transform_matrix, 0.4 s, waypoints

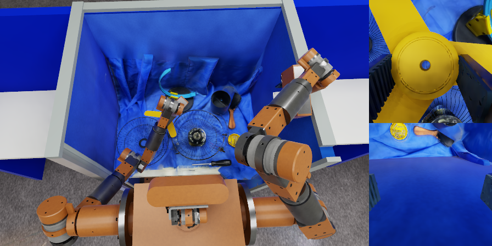R 383 -370 476, 30 -2 -95, 95 1 30, 88. L 465 67 190, 33 22 -92, 73 -68 10, 49. Camera -2 7 1238, 37 -2 -93, -5 -100 0
right matrix: -0.007 0.954 0.301 0.383 1.000 0.013 -0.021 -0.370 -0.024 0.300 -0.954 0.476; gripper: 0.088
left matrix: 0.599 0.731 0.328 0.465 0.704 -0.675 0.218 0.067 0.381 0.100 -0.919 0.190; gripper: 0.049

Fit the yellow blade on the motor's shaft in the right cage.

right matrix: -0.005 0.953 0.302 0.383 1.000 0.012 -0.020 -0.370 -0.023 0.302 -0.953 0.476
left matrix: 0.899 0.075 0.432 0.430 0.091 -0.996 -0.015 -0.039 0.429 0.053 -0.902 0.178; gripper: 0.039
